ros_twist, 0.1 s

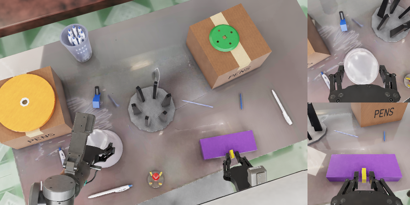R 163 -212 41, 90 -13 -42, -14 -99 0, 22. L 308 151 143, 49 -29 -82, -51 -86 0, 72. Camera 117 51 1045, 27 -9 -96, -32 -95 0

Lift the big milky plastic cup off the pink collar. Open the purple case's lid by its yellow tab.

right_twist: {linear: {x: 0.000, y: 0.000, z: 0.000}, angular: {x: 0.00, y: 0.00, z: 0.00}}
right_gripper: {position: 0.019}
left_twist: {linear: {x: 0.000, y: 0.000, z: 0.000}, angular: {x: 0.00, y: 0.00, z: 0.00}}
left_gripper: {position: 0.069}
